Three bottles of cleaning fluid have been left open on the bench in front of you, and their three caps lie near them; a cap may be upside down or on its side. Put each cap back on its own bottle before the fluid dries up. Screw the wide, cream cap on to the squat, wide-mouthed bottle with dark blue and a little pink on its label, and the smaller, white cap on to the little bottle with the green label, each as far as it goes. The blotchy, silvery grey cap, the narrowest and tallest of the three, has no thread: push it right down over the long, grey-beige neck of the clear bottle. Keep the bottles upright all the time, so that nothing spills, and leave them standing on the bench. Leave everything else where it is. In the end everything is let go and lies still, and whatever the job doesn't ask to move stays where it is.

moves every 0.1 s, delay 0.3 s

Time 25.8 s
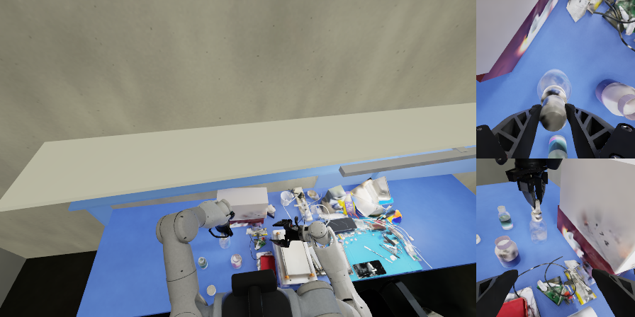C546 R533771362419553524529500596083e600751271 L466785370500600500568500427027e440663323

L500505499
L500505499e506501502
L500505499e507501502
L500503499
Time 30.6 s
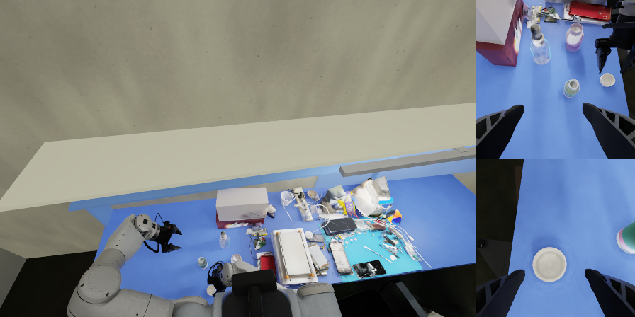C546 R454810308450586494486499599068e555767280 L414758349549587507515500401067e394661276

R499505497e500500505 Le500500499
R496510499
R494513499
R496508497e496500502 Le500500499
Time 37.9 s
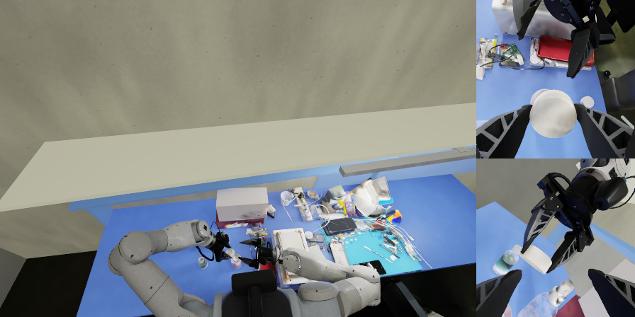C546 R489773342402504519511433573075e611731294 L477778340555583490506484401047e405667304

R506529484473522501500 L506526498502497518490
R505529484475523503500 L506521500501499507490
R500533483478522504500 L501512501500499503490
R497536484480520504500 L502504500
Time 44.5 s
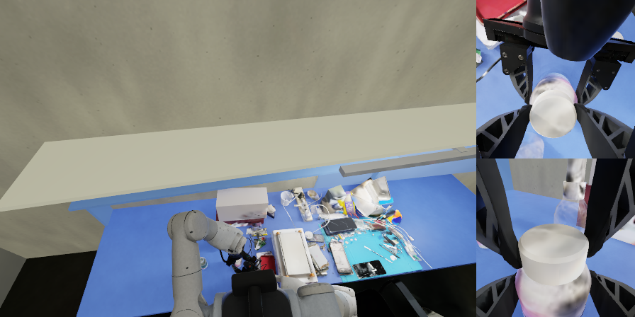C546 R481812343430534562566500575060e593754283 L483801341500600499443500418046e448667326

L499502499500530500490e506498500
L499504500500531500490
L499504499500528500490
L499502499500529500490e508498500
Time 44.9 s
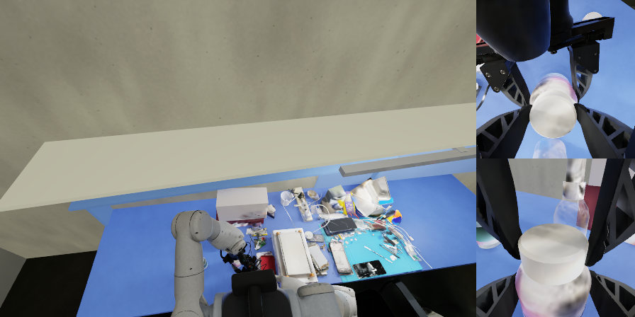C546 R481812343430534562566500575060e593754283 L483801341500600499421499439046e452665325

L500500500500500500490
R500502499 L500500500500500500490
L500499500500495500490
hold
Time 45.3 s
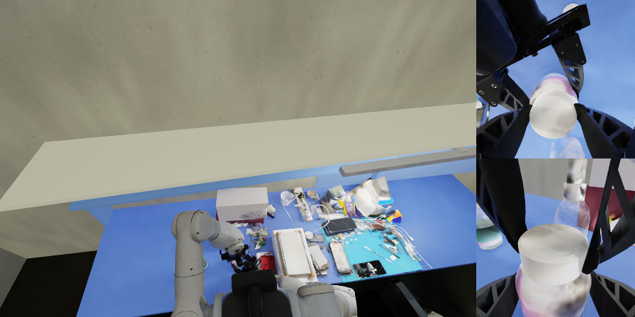C546 R481812343429534562566500575060e593754283 L483801341500600500407500463047e452665325

L500499500500506500490
L500501500500513500490
L500502500500516500490
L500500500500500500490
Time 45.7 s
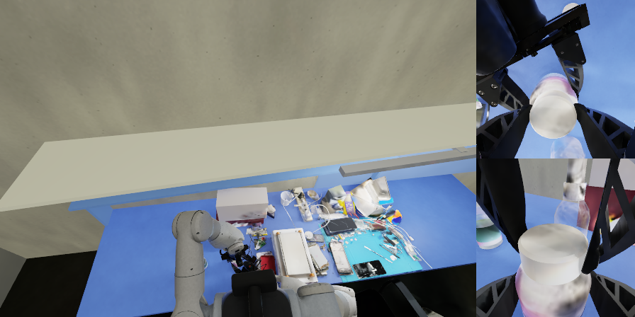C546 R481812343429534562566500575060e593754283 L483801341500600500407500463047e453665325

L500500500500500500490
L500500500500504500490
hold
hold
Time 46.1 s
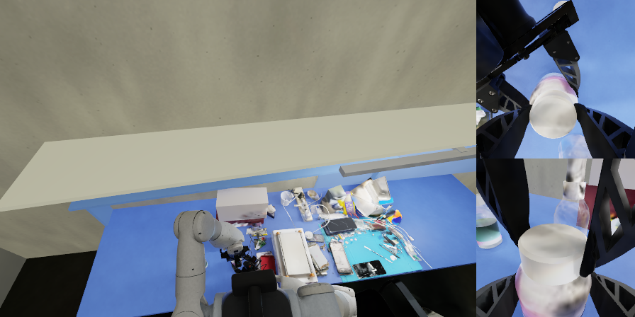C546 R481812343430534562566500575060e593754283 L483801341500600500404500473047e454664325

hold
R500500499500500501516 L500500500500500500522
R500500499500500501516 L500500500500500500522
R499499500500500500511 L500500500500500500516
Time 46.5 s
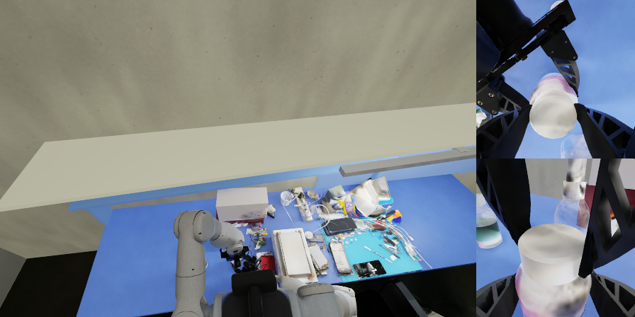C546 R481812343430534562566500575060e593754283 L483801341500600500403500476047e454664325

R499496502
R499495502
R499497503
R500498503
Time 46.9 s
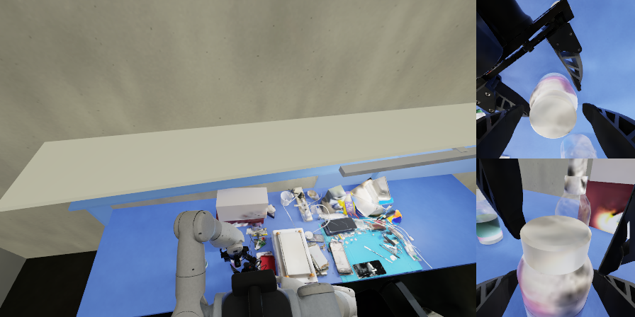C546 R481814342430535562566500575074e593754282 L483801341500600500403500476067e454664325

R511489495
R522479486
R535472485 L501484495
R542466489 L502469490
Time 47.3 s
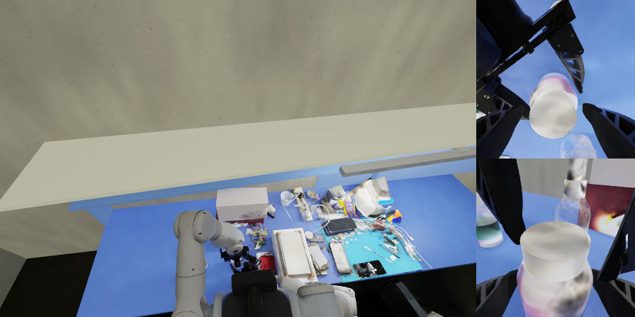C546 R482812343430534562566500575074e595753282 L483801341500600500403500476068e454664324

R544467506499498499500 L506480476500489499500
R540470518498495498500e532454503 L507498463500477500500
R520478529497487493500e518467512 L506508461499471500500
R501488529494480488500 L506512468499468499500e478523511
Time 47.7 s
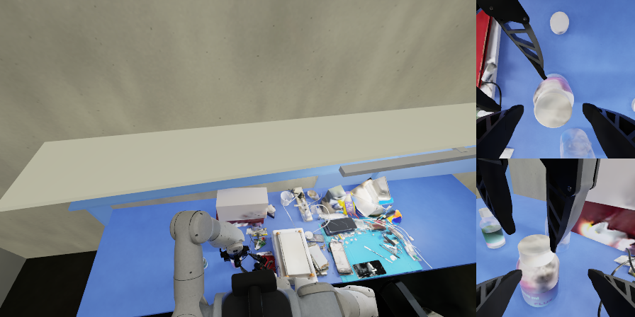C546 R495802338430535562566500575074e607743280 L483795340499600500403499476068e453659322

R499486528497486492500 L504511475499465499486e471529512
R506488524500493496500 L505509478498464499486
R505496510499496498500 L505507482499464499493
R503498506 L504506483499463499500
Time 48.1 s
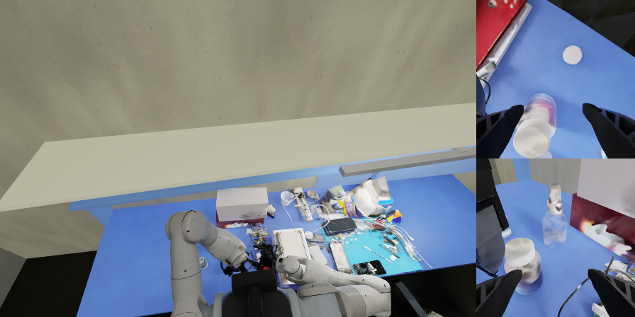C546 R503795345423547544550502586074e615729285 L485796327499600501422500438068e448662323

L504505481499463499500
L505505480499464499500
L506509477499466499500
L506514478499469499500e503524504
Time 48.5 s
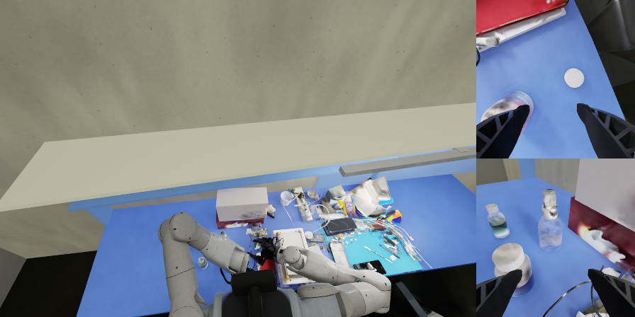C546 R505792351422550538544501590074e616727288 L486799320500600501474501403054e435677327

L504518484498483499500e513512506
L500520493499496501500
L500513497
L500504498
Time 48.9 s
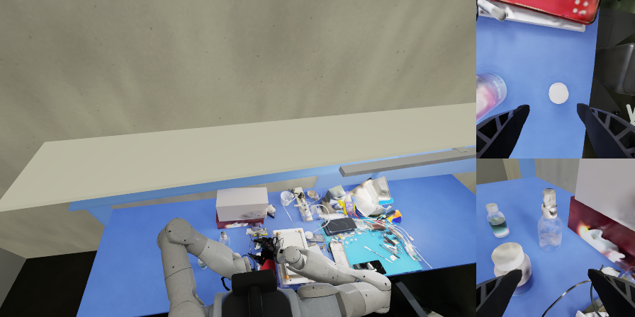C546 R505792351422550538544501590074e616727288 L488804312501600500521500402054e429690328

hold
hold
hold
L500513499
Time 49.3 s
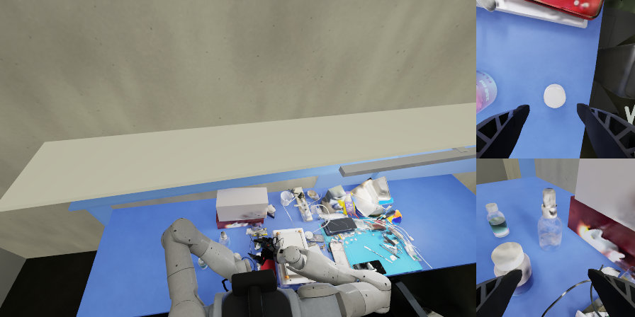C546 R505792351422550538544501590074e616727288 L488808311500600500523500403054e432693329

L499525498
L498528497
L499526498
L500519499
L500513499
L500507500500500500461
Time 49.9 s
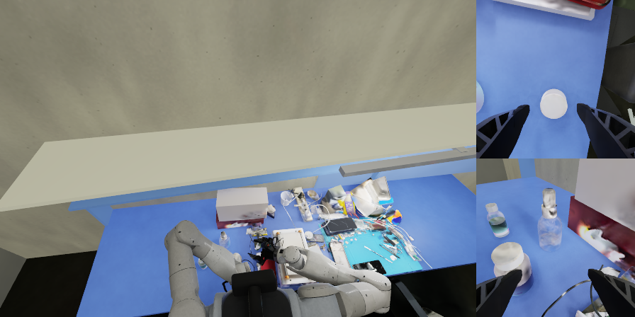C546 R505792351422550538544501590074e616727288 L488816311500600500523500403054e434699330

L500503499500500500461
L500501499500500500476
L500501500500500500484
L500501500500500500484
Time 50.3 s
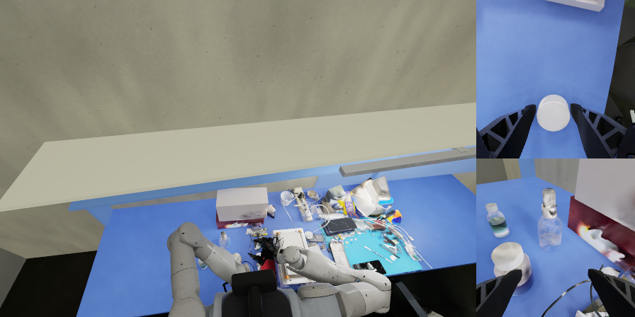C546 R505792351422550538544501590074e616727288 L488821311500600500523500403036e435703330

L500500500500500500484
R500500500500500500492 L496484501
R500500500500500500492 L493468503
R500500500500500500495 L476465514
L459471520
R484499495 L447479524
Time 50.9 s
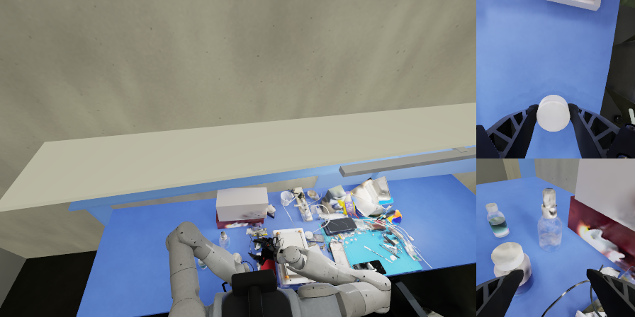C546 R505792351422550538544501590069e616727288 L486817311500600500523500403033e432700329

R469498491 L446484524
R450494483501500502500 L447477522
R443493481 L450469521
R439493477 L451469521
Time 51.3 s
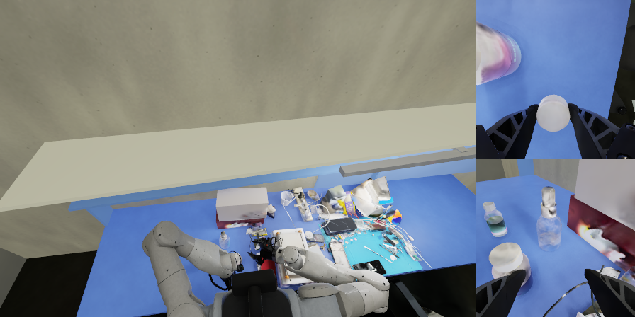C546 R502792351423551539545500589067e613730289 L470807319500600500522500403033e418684321

R440493480500500502500e458543497 L450472522
R441497480500500502500e453542493 L449479524
R442501480500501503500 L448485525
R444509480 L462495518
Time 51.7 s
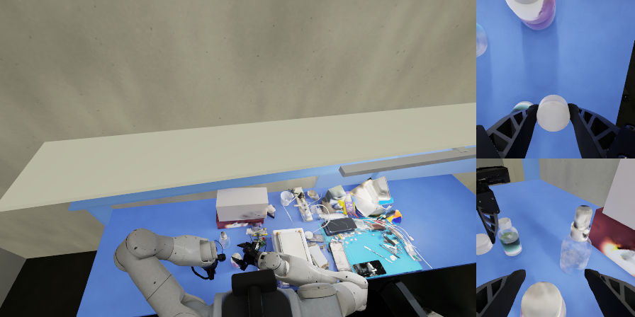C546 R479790345423550540546499589067e601745291 L448796328500600499522499402033e406670307

R444515478500500502500 L476502513e494504495
R455528482 L489503505e494506497
R466539485500501501500e466514486 L497502501
R484538491e480509486
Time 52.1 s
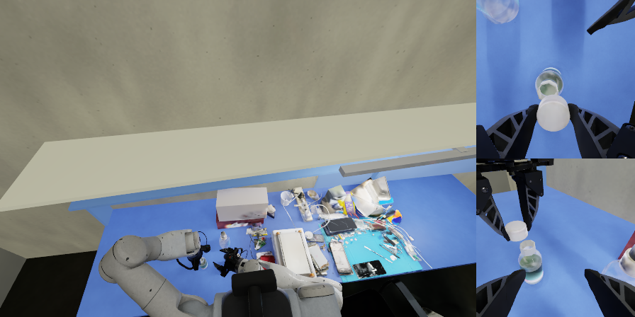C546 R455791338422547542547499588067e581759290 L431791337500600500522500403033e403663299

R495529492
R500514498
R498504497
R497499497
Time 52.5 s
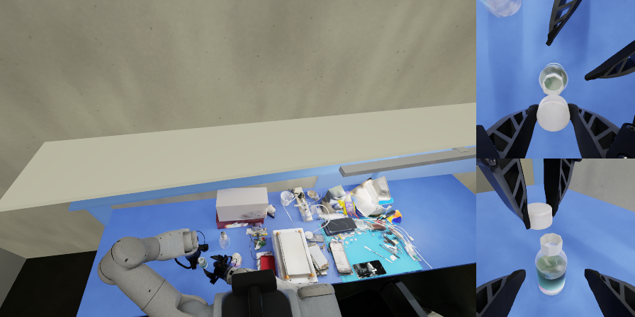C546 R444804335422545543548499588067e569764287 L429792338500600500523500403033e402665299

R498500497
R499500497
R498500497
R499500497
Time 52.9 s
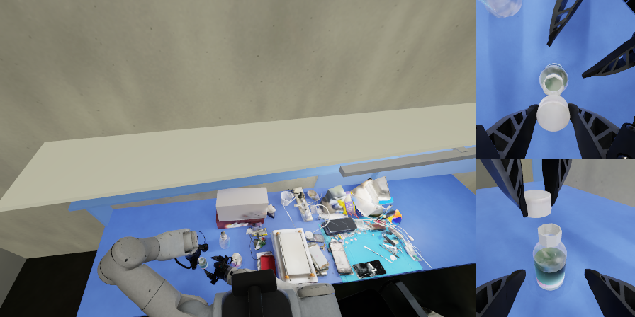C546 R444806335422546543548499587067e569764287 L430792338500600500523500403033e402665298

R499500498
hold
hold
hold
R490508505
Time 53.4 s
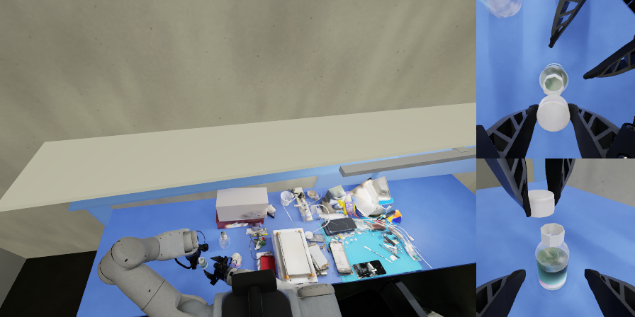C546 R444806334422546543548499588067e568764287 L430792338500600500523500403033e402665298

R479517511
R477520515
R480520515
R485515511
R490511508
R495506505500499500460
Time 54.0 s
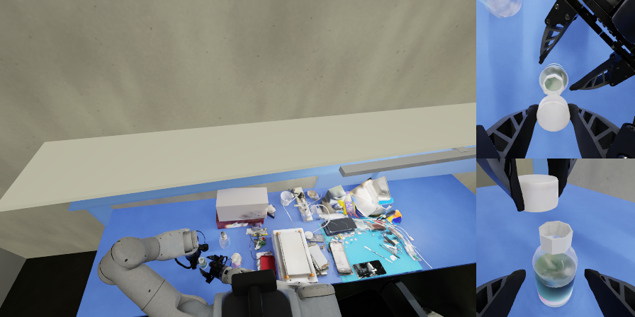C546 R436813338422545543548500588067e560765289 L430792338500600500523500403033e402665298

R498502503500500500460
R500500503500500500475
R500500502500500500483
R500500502500500500484
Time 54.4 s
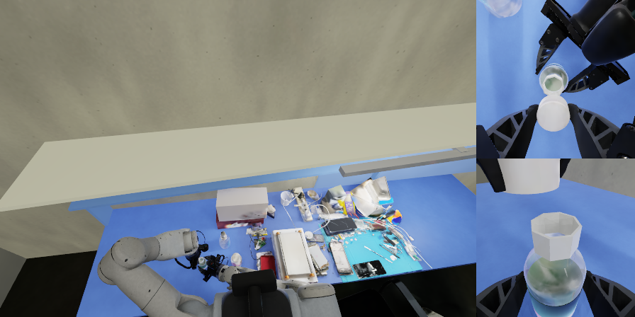C546 R432816340422545542548500588048e555765291 L430792338500600500523500403033e402665298

R501500502500500500484
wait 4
L503501501
L505501502
L506502503
L506502503
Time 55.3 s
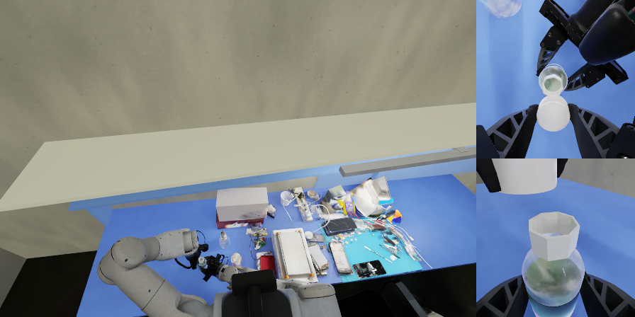C546 R432816340422545542547500588043e554765291 L430792338500600500523500403033e402665299

L505503502
L505504503
L505504503
L505504503
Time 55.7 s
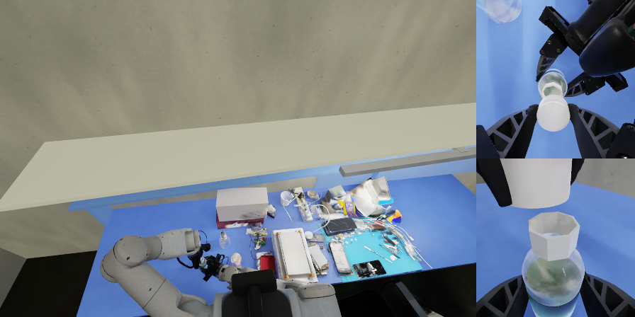C546 R432816340422545542547500588043e554765291 L432793338500600500523500403033e403666300

L503505502
L501506501
L500505501
L501505501
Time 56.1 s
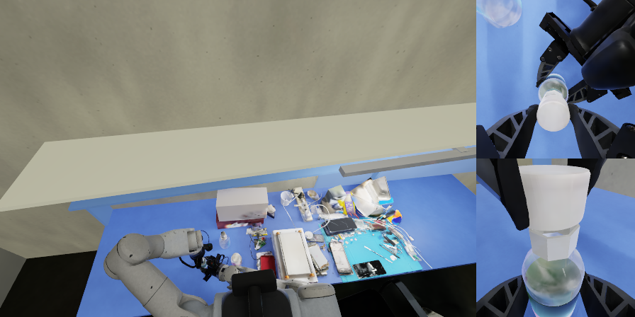C546 R432816340422545542547500588043e555765291 L434795339500600500523500403033e404667303

L500507500
L500506500
L500504500
L500503500
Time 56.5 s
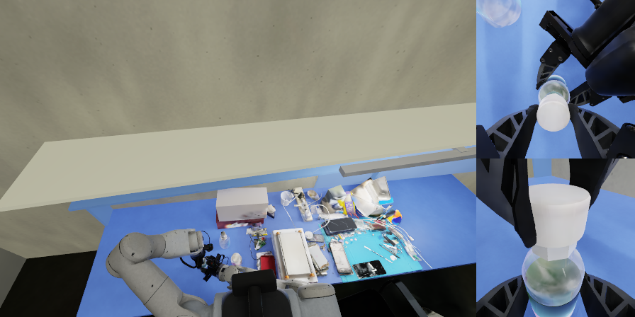C546 R432816340422545542547500588043e555765291 L435797339500600500523500403033e404669304

L500503500
L500500500
hold
hold
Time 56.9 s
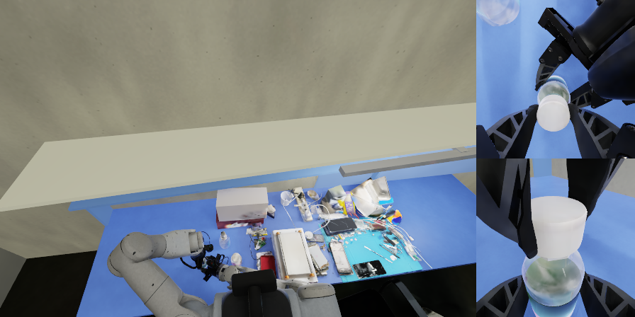C546 R432817340422546542547500588043e555765291 L435798339500600500523500403033e404670305

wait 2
L500500500500507500490
L500500500500514500490
L500501499500520500490
L499501499500523500490
L499501499500524500490
L499500499500524500490
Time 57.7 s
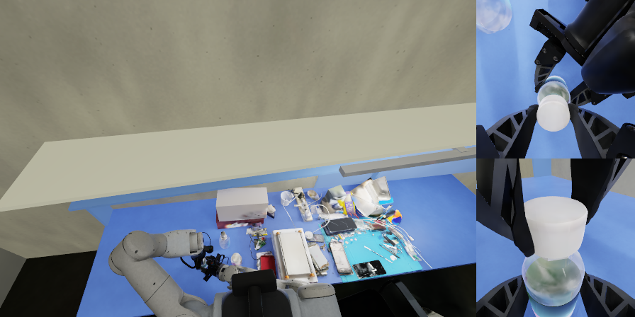C546 R432817341422546542548500588043e555765291 L435798339500600500509500400033e406668306

L499499499500524501490
L499499499500525501490
L500500499500525500490e503497501
L500502499500524500490e502500502
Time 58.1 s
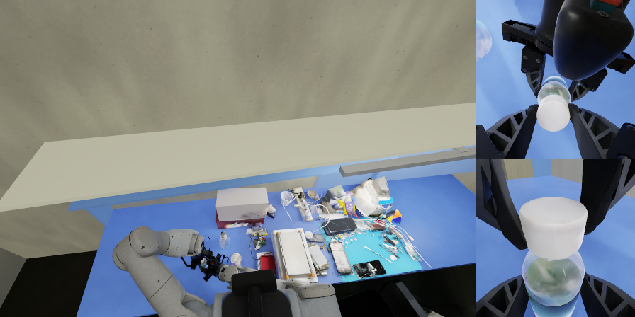C546 R432816341422545542548500588043e555765291 L435799340501600500473500404033e410665308

L500503499500524500490
L500504499499524500490
L500504499499524500490
L500504499500524500490
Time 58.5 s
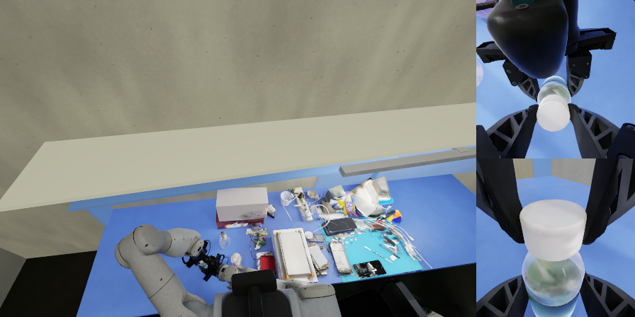C546 R432816341422545542547500588043e555765291 L435799339500600501440501420033e412664309

L500504499500524500490
L499503499500524500490
L499502499500531500490e505499503
L499501499500527500490
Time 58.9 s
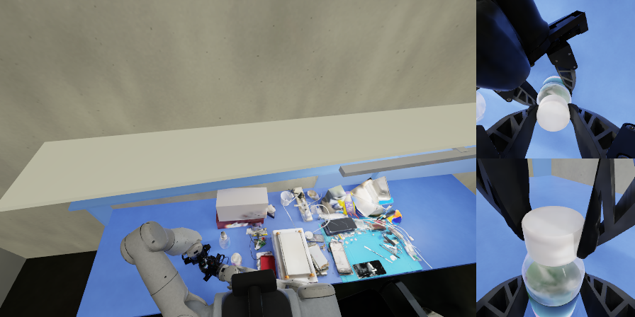C546 R432817341422546542547500588043e555765291 L435800340500600500417500445032e416663312

L499504499500542500490e508500506
L499503498499532501490
L499500498499525501490
L499498498500524500490
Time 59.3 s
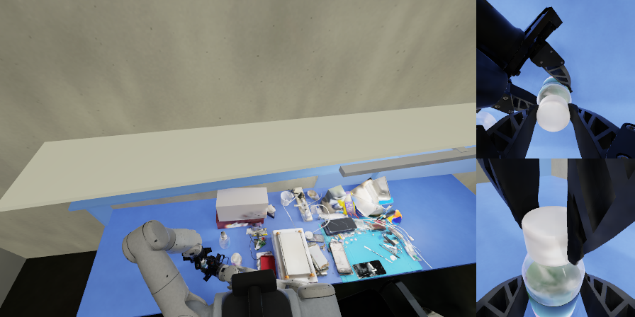C546 R432817341422546542548500588043e555765291 L435800340501600501402501478032e417662312

L499497499500524500490
L499498499499524500490
L500501499499524500490
L500503499500524500490
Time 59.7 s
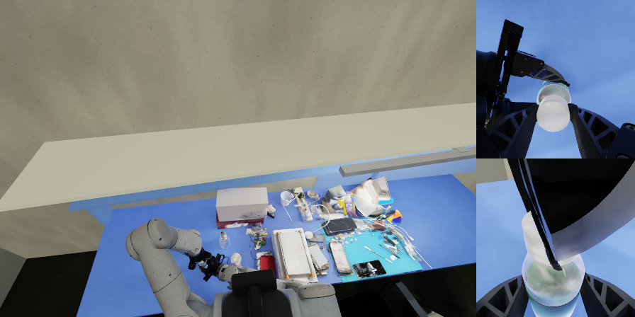C546 R432816341422545542547500588043e555765291 L435800340500600501402500519032e420662314

L500500500500500500490
L500500500500500500490
L500499500500507500490
L500498499
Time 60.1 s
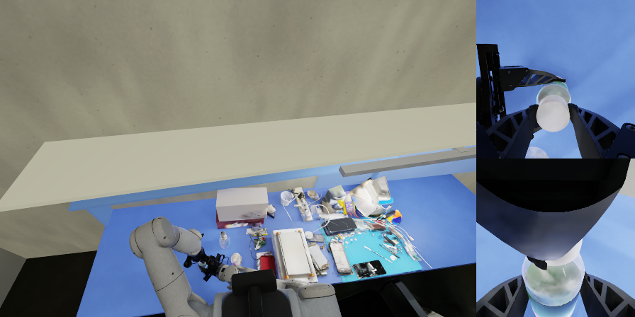C546 R432816341422546542548500588043e555765291 L435800340500600500411500546032e422661315

hold
L500499500500507500490
L500501500500514500490
L500500500500500500490
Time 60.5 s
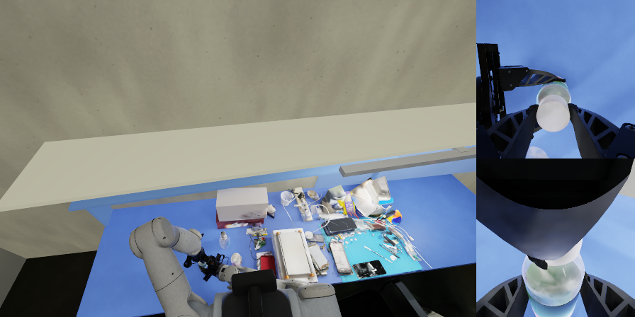C546 R432816341422545542547500588043e555765291 L435800340500600500412500548032e422661315

L500500500500500500490
L500500500500505500490
hold
hold
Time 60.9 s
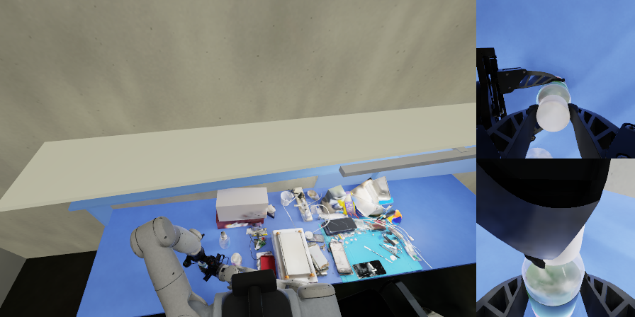C546 R432816341422545542547500588043e555765291 L435800340501600500416500554032e423661315

hold
R500500500500500500524
R500500500500500500524
R500500500500501500517
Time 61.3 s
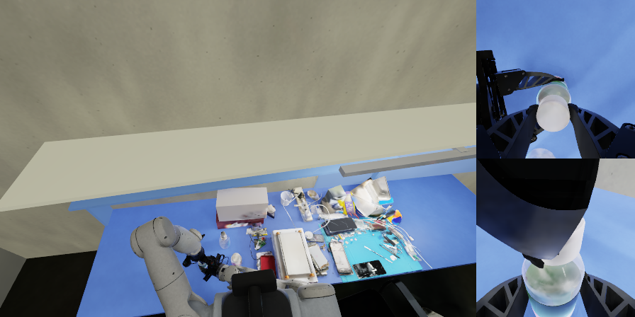C546 R432816341422545542547500588043e555765291 L435800340501600500417500557032e423661315

hold
hold
hold
hold
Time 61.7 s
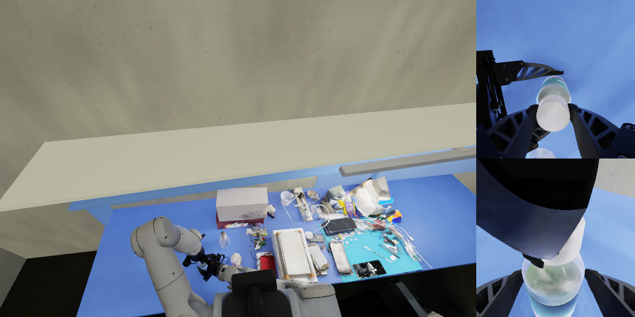C546 R432816341422545543548500588066e555765291 L435800340501600501418500557032e423661315

R505498498
R510496495
R518491492
R521486490
R520476490 L500500500500500500523
R518469491 L500500500500500500523
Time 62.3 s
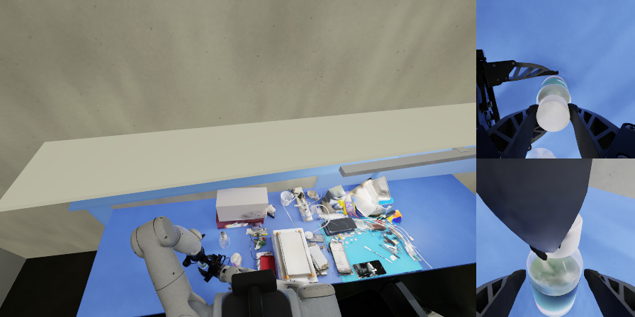C546 R435815339422545543548500588066e558765290 L435800340501600500418500557032e423661315

R512467494 L500494500500500500516
R508470497 L500488500
R505480499 L500476501
R503488501e502501494 L500467500
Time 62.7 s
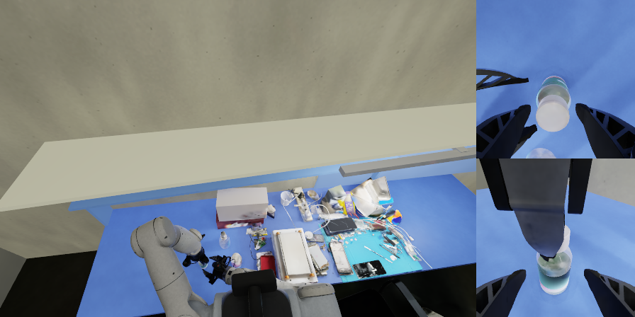C546 R442807335422546543548500588066e567765287 L435800340501600500418500557052e423661315

R502497501e500501494 L501469501
L501475501
L500487500
L500496501
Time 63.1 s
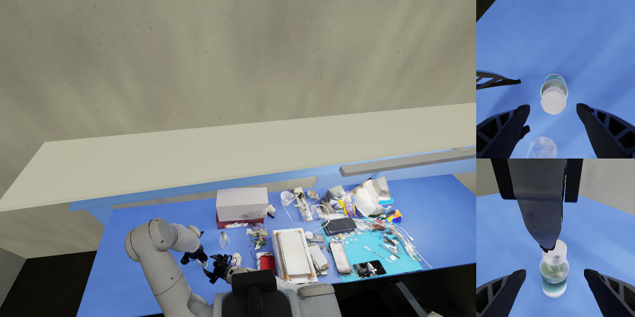C546 R444798334422546542548500588066e570764286 L435791339501600500418500557054e424654310

hold
hold
hold
hold
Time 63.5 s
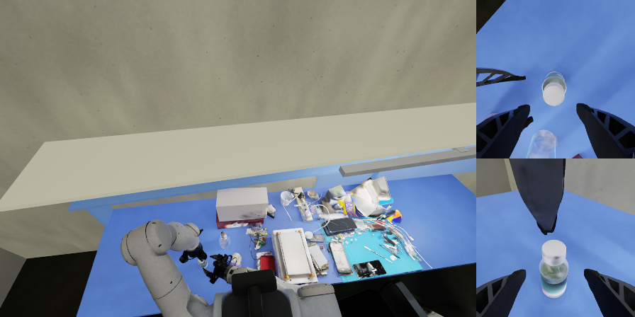C546 R444798334422545543548500588066e570764285 L435785340500600500418500557054e425649306

hold
hold
hold
hold
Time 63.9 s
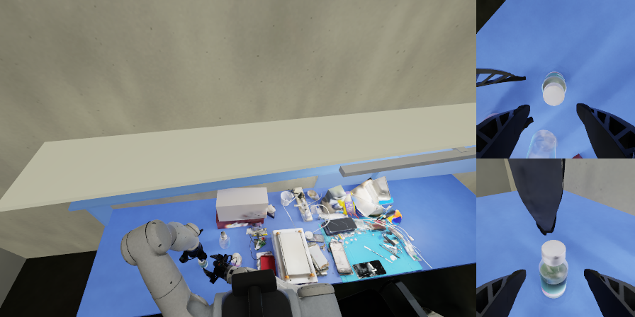C546 R444798334422545543548500588066e570764285 L435785340500600500418500557054e425649306

hold
hold
hold
hold
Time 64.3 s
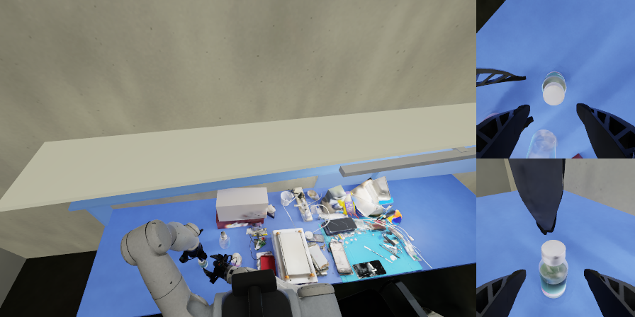C546 R444798334422545543548500588066e570764285 L435785340501600500418500557054e425649306

hold
hold
hold
hold
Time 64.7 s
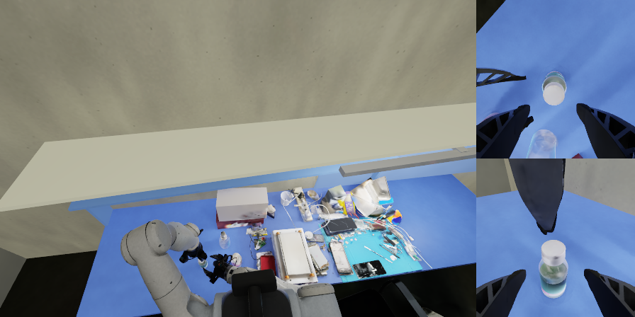C546 R444798334422545543548500588066e570764285 L435785340501600500418500557054e425649306

done
